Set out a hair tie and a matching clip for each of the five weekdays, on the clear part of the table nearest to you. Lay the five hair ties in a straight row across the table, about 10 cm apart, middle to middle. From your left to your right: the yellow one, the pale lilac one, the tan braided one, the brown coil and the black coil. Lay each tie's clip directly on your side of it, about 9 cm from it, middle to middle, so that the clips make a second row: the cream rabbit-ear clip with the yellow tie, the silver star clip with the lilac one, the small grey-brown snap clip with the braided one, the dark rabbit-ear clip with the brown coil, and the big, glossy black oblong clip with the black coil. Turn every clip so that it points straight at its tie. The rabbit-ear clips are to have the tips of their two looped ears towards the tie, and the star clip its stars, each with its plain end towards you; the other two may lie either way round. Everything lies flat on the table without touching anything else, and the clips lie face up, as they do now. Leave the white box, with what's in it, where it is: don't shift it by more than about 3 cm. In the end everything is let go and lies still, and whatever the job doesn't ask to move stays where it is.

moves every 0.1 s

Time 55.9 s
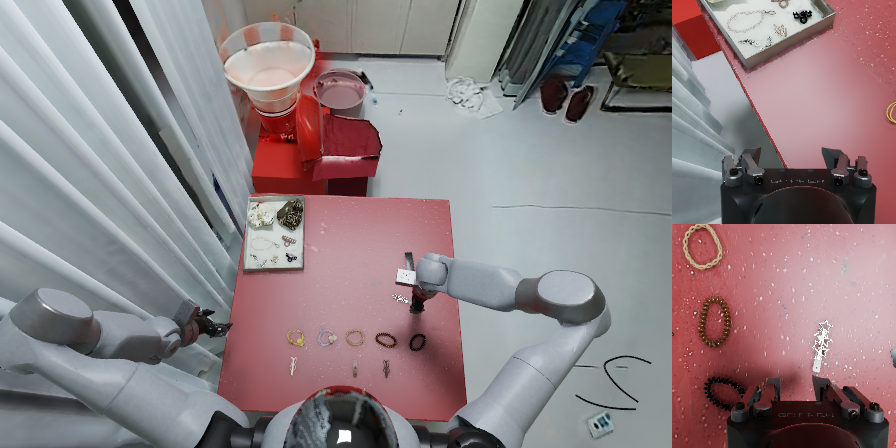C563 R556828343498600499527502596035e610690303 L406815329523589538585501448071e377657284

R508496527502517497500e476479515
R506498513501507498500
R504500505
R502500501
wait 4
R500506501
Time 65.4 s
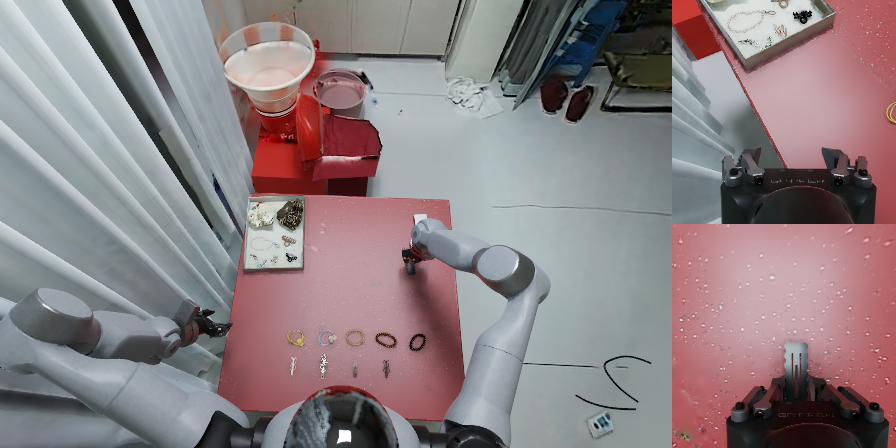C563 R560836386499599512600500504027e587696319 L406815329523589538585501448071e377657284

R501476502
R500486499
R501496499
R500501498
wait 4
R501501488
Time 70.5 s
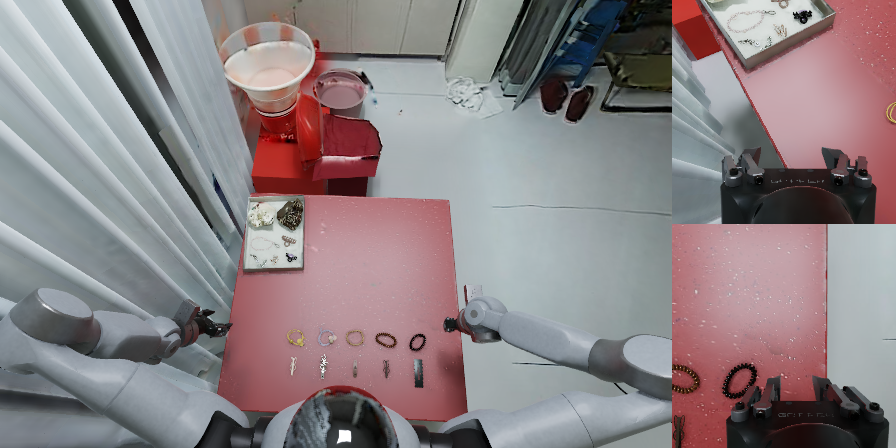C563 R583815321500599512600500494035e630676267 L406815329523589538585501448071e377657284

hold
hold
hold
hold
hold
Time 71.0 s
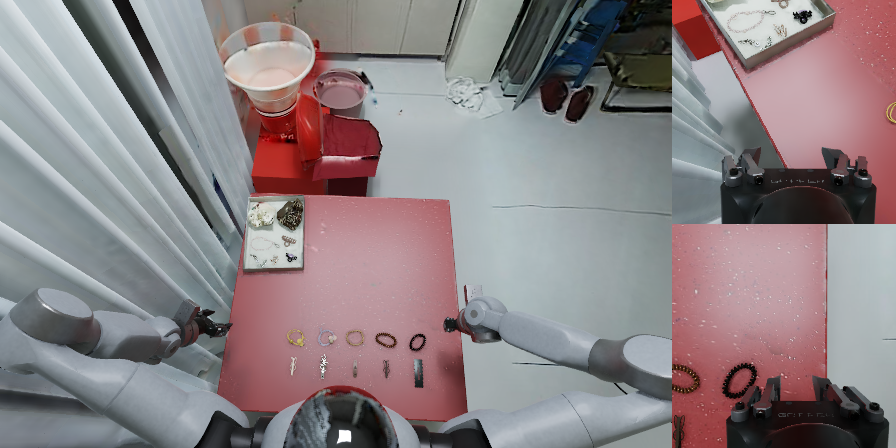C563 R583815321500599512600500494035e630676267 L406815329523589538585501448071e377657284

done
